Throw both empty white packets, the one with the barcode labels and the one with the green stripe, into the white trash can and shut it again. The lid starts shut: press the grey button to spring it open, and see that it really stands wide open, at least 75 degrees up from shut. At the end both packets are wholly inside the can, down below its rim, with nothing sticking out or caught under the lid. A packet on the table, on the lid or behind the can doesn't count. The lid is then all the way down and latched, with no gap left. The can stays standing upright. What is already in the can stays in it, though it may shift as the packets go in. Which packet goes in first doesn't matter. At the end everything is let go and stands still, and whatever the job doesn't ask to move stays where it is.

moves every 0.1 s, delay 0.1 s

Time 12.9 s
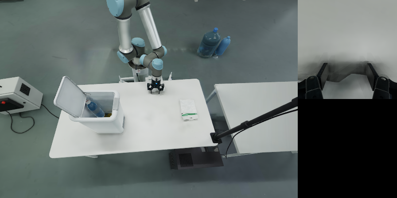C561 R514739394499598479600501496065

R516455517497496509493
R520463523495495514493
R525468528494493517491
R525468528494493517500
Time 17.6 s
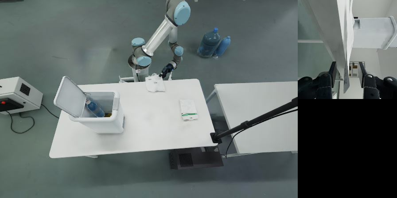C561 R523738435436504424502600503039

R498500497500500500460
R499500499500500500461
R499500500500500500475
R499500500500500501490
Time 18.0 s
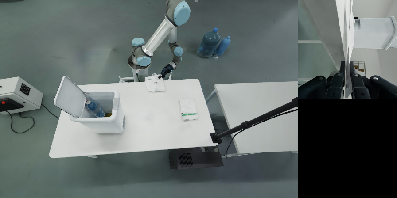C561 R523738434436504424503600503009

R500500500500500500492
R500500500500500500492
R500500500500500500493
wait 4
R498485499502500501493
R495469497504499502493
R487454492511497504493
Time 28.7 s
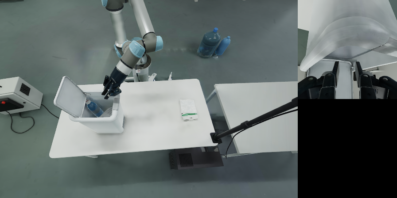C561 R440651336440563451441506580030

R528458499503496499512
R532462493507491498512
R536467485510488496524
R537471483510488496514
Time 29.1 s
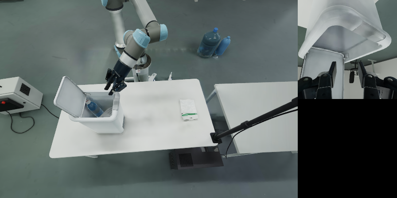C561 R449638335445567451435503576040

R538472480510489496524
R538473481510488497513
R524482487506493498512
R510493495502497499500
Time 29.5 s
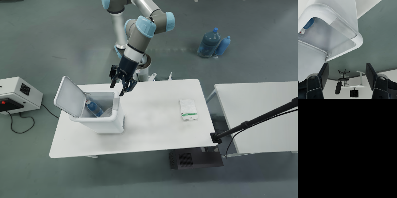C561 R463627327456576452424497565065

hold
hold
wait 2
R510508495502498500500
R537529482506493498500
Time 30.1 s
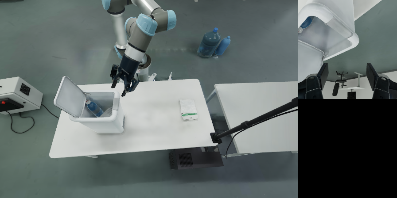C561 R464628327456576452424497565065

R576560466512486496500
R614591458518479493500
R582566472513485495500
R596580478515482495500
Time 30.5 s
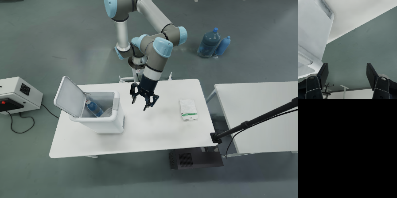C561 R492650316469585458414493550065

R621603485518478493500
R606591489516481494500
R605595503516482494500
R616609515518479494500
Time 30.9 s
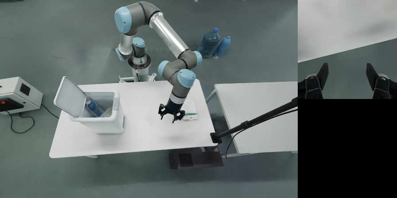C561 R529682312484594471404492527065

R600595515516482495500
R584585524514484495500
R580584531514485495500
R569573528512487496500
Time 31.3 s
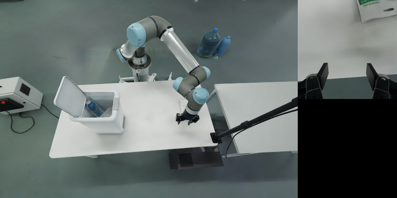C561 R570722321497600491400497499065

R546552523509491497500
R530534516506494498500
R524528513505495499500
R506506502
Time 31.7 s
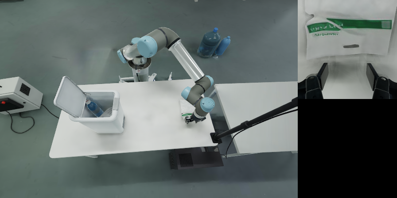C561 R583738328500600500400500490065

hold
hold
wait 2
R500506502
R500510504
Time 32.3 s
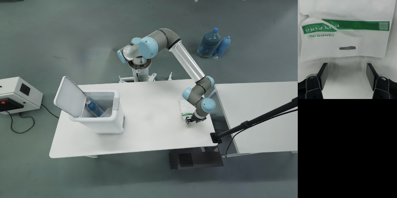C561 R583738328500600500401500490065

R499509509
R499504514
R499500517500499500500
R499498516
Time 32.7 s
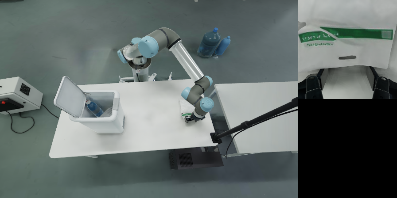C561 R583741331499600501401499490065

R499499516
R499499516
R500499517499499500500
R499498513
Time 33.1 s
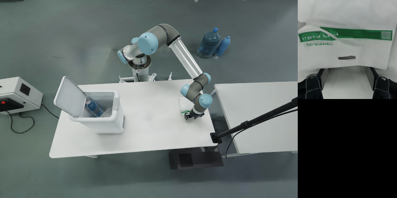C561 R583741338499600500401499489065

R499498513
R499498514500499499500
R499499517
R499499517
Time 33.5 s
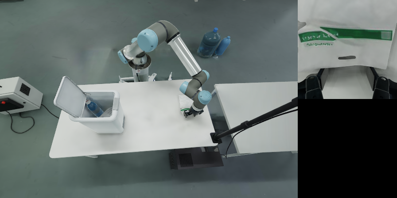C561 R582740342500600500401500487065

R499499516500499500500
R500499516
R499499516500498500500
R499499516
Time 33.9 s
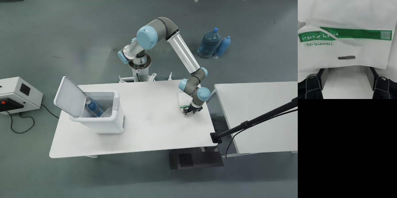C561 R582741349500600500401500486065

R499498516
R499498516
R498499516500499500500
R498499516
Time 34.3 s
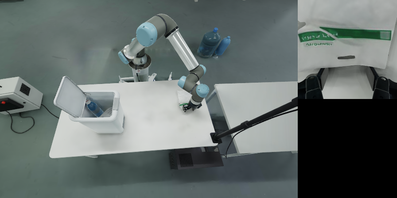C561 R582740354500600500401500485065

R499499516500498500500
R499499517
R498499517
R498499516500499500500
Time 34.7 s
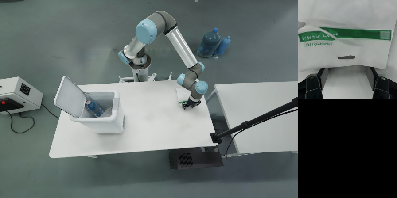C561 R581740360500600500402500483065

R498499515
R498499516500498500500
R498499517
R498499517
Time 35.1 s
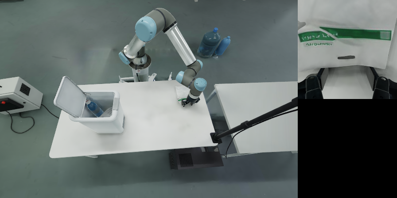C561 R580740366499600500402499481065

R498499516
R498499516500499499500
R498499516
R498499516500498500500
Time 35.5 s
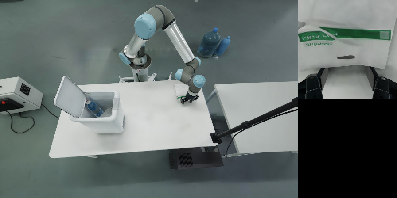C561 R580740372500600500402500480065

R498499516
R497499516
R497499516500499500500
R497499516
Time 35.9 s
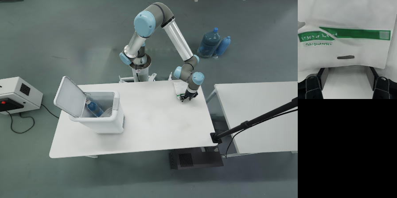C561 R579740379499600500402499478065

R498499516499499499500
R497499516499499499500
R497499516
R497499516500499500500
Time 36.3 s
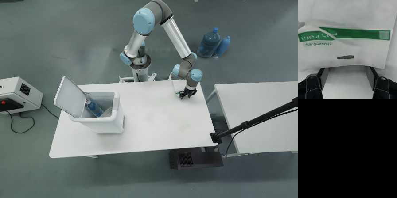C561 R578740384500600500403500477065

R498499516
R497499516500499500500
R497499516
R497499516500498500500
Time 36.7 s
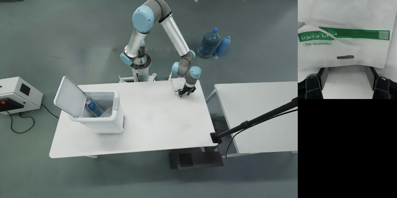C561 R577740390500600500403500476065

R497499516
R497500516
R497500516500499500500
R497499516
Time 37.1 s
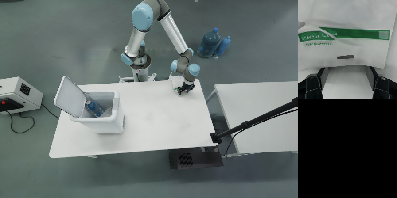C561 R576740395500600500403500474065

R502480514498498503500
R507461513497498505500
R517457516493496511494
R521466521490495514494
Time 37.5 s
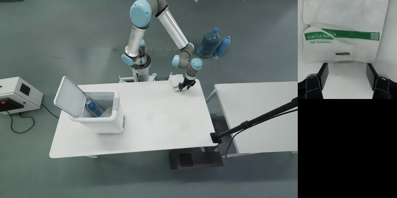C561 R577732401495600497404494471065

R525473524488493517492
R524473524488494517500
R525473524489494518495
R525474524489494518500
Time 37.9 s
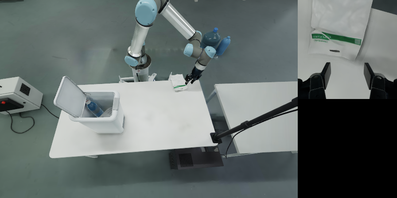C561 R585721409474595482411470467058

R525474524489493517495
R525475524488494517500
R525474524488494517495
R525474524489494518500
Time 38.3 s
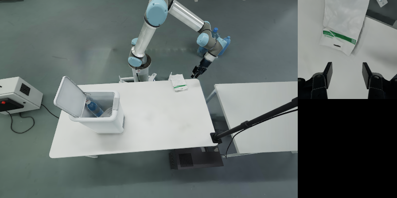C561 R594712418456583466423445466052

R515484515493496511500
R506494507497498504500
hold
hold
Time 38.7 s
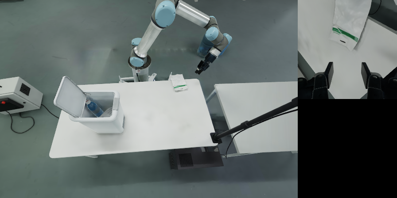C561 R599707423448574457432434467050

hold
hold
R497511508498500505500
R490537527493497518500
R479565550486493533500
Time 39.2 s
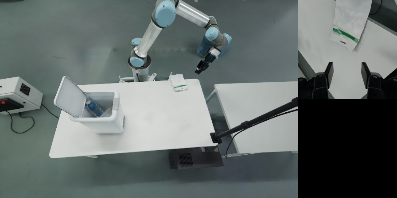C561 R599709425445571456436430468050

R469575563478487542500
R465566561473483542500
R469548549473481536500
R481528531480486524500
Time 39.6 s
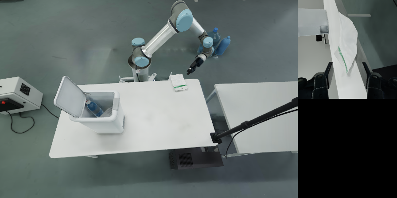C561 R588733446431523432482403486050

R491512514490493511500
R498504503498499503500
hold
hold
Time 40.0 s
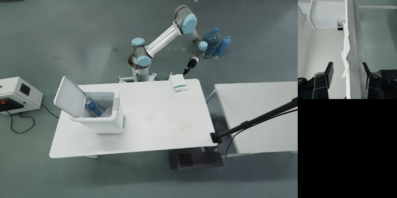C561 R584738452435503424498400497050

hold
hold
R496500495500500500495
R492500491500500500495
R489500487500500500495
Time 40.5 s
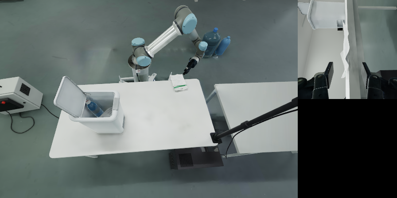C561 R583738450435503424498400497045

R490499487
R490499487
R490499488
R489500488500500500495
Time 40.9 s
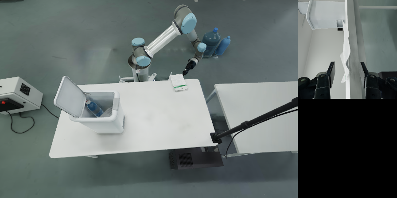C561 R580738446435503424498400497044

R489499487500500500495
R489499487500500500495
R490499487
R490500487
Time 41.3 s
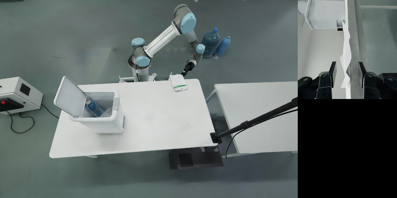C561 R575738441435503424498400497039

R490499487
R493499492500500500460
R497499497500500500460
R500500500500499500461
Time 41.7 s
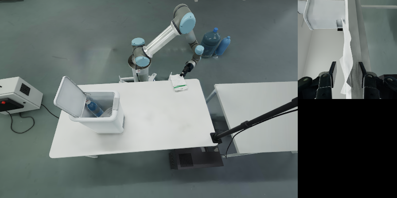C561 R573738438435503424498400497025

R500500500500499500475
R500500500500500500490
R500500500500500500493
R500500500500500500493
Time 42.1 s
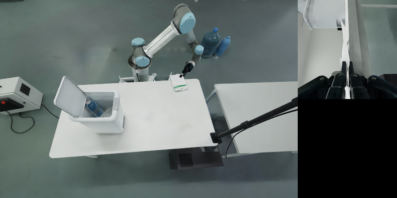C561 R573738438435503424498400497006

R500500500500500500494
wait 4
R497484499502499501494
R495468497505498502494
R486452491511497505494
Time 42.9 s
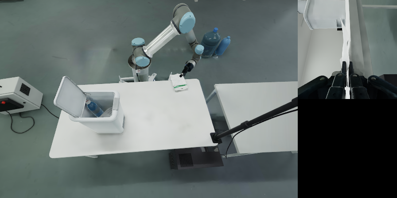C561 R572735438436504424499400496006

R480449486516496507494
R473448480519495508494
R472450478519494508494
R470453475518495508494
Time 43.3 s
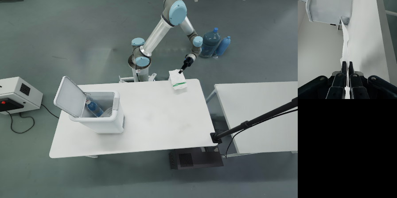C561 R565717432439514422508403476006

R470454474516495507494
R468455472514496506494
R468456471512496505494
R466457469511497505494
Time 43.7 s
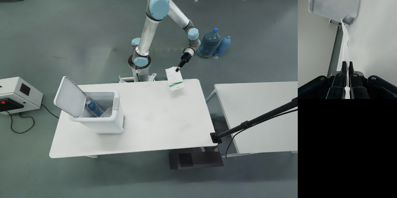C561 R554699423442525422518411458006

R466458468511497505494
R465459467511497505494
R465460467511497505494
R465461466511497505494
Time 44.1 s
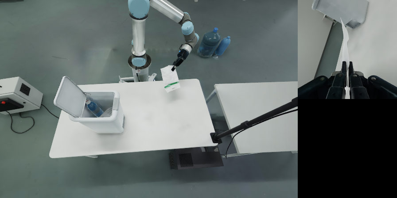C561 R542684411443533424525419447006

R465462467511497505494
R465462466511497505494
R465461466511497505494
R465460466511497505494
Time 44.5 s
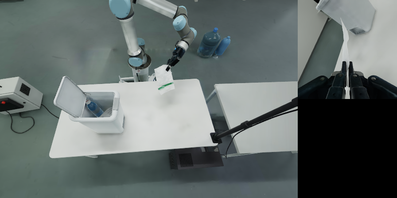C561 R529670399444540427532430437006

R465461466510497505494
R466461466510497505494
R466461466511497505494
R465460466511497505494
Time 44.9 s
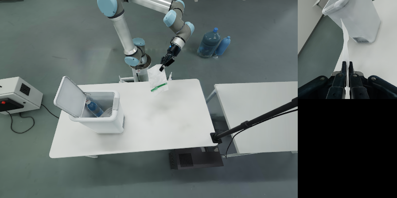C561 R516655386444546431539441429006

R465461466511497505494
R465461466511497505494
R465461466511497504494
R465461467511497504494
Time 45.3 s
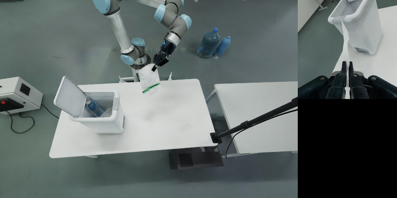C561 R502639372443553437546456423006

R465462467511497505494
R466462467511496505494
R465462466511497505494
R465462466511497505494
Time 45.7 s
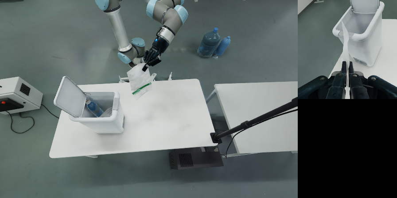C561 R490626361443557441551468420006

R465462466511497505494
R466462466512497505494
R466462466512497505494
R478477479507498503494
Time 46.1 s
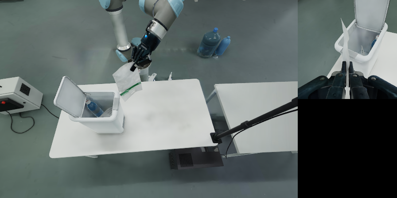C561 R476610347441562449556485418006

R490491492503499501494
R500501500
hold
hold
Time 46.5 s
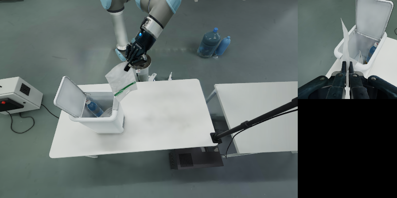C561 R474607345441563450557488419006

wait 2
R495501497
R490501494501500501494
R486502492
R486503493
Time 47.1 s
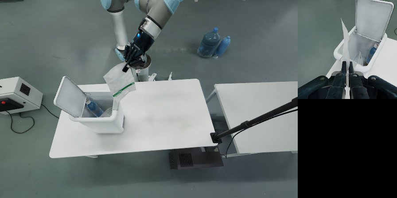C561 R471608343441563450557489418006

R485502493501499500494
R486503493502499501494
R486503492
R489502494502500501494
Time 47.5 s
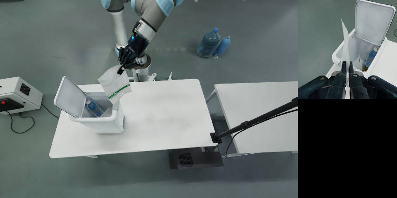C561 R466608341441563450557490419006

R488501493
R488502493502499501494
R486502492
R486502493
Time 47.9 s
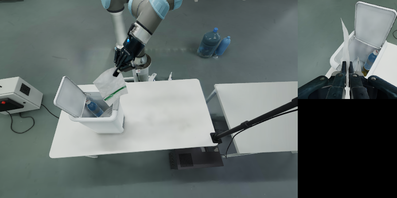C561 R462609338440564451558492419006

R486503492502500501494
R486503492
R486502492502499501494
R488501494
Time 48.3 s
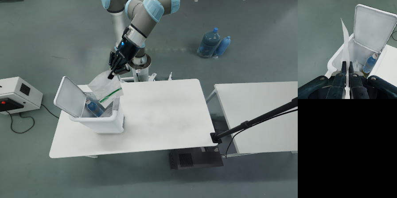C561 R456609335440564452558494419006

R488502494502499500494
R488502493
R486502492502500501494
R486501492
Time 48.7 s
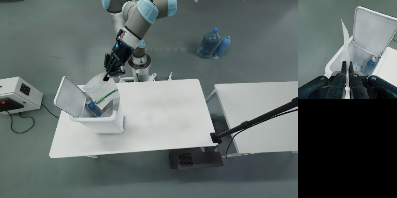C561 R452610333440565453559496419006

R486502492
R486501492501499500494
R486502492502499501494
R489501494
